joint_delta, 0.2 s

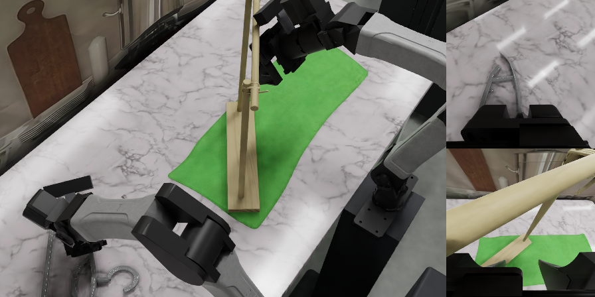R joints 1 73 71 -42 1 0, 336 -219 226, 73 0 -69, 1 -100 2, 74. L joints 11 121 86 -32 21 42, 452 278 13, 42 -29 -86, -57 -82 0, 8. Camera -77 499 1021, 37 -48 -80, -79 -61 0

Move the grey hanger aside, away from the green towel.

R496480470532499501481 L501500500500500500523
